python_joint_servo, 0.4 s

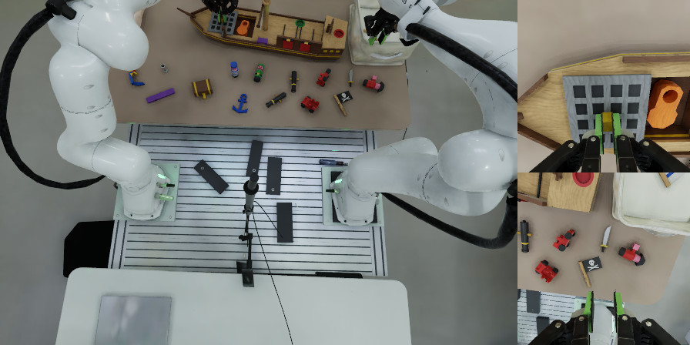R joints 20 -30 -13 -132 -7 101 3, 389 -380 251, 0 0 -100, 18 -98 0, 26. L joints -17 27 -9 -92 4 117 -18, 612 128 73, -1 0 -100, -16 -99 0, 13. Camera -240 -26 1003, 25 0 -97, 3 -100 1
right.servo_j([0.345, -0.527, -0.219, -2.300, -0.121, 1.756, 0.044])
right.gripper.move(0.026)
left.servo_j([-0.290, 0.469, -0.158, -1.600, 0.067, 2.044, -0.308])
left.gripper.move(0.013)

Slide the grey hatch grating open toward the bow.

right.gripper.move(0.025)
left.servo_j([-0.274, 0.455, -0.153, -1.622, 0.061, 2.056, -0.285])
left.gripper.move(0.000)
